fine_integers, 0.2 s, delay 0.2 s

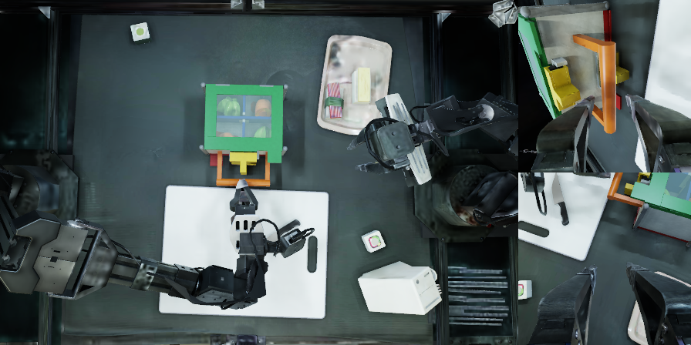R 70 -200 174, -22 63 -74, 94 33 0, 29. L 13 9 62, 84 -1 -55, -54 2 -84, 31. Camera -4 -6 856, 7 -2 -100, 0 -100 2
7008,-20044,17432,-14423,-20236,-5498,2946,1328,879,6176,-16029,16381,-8815,3093

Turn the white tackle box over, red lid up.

7006,-20046,17429,-14423,-20236,-5483,3012,3586,742,4840,-16052,16381,-8781,3206
